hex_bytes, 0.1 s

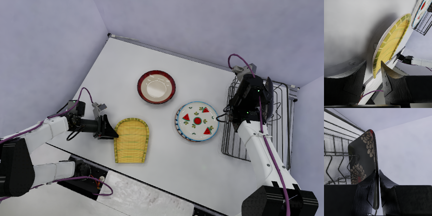R 417 545 252, 81 29 51, 42 -89 -17, 7. L -235 720 124, 78 63 5, 62 -78 7, 34. Camera 748, -1 94 34, 100 1 0

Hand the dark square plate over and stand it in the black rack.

800800800800800800FFF8087F07FF8228017F9AE8
